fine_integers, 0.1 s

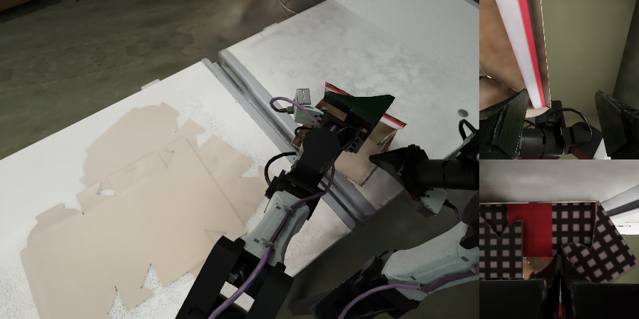R 200 -433 65, 60 20 -78, -31 95 1, 0. L 255 -415 202, 31 -94 12, -4 11 99, 78. Camera 99 -1 685, 39 -25 -89, -54 -84 0
19984,-43287,6494,-3861,24371,1476,0,25531,-41490,20174,14396,2279,2610,7767

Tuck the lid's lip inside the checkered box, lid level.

19984,-43287,6494,-3861,24371,1476,0,25540,-41395,20364,14246,2251,2619,7784
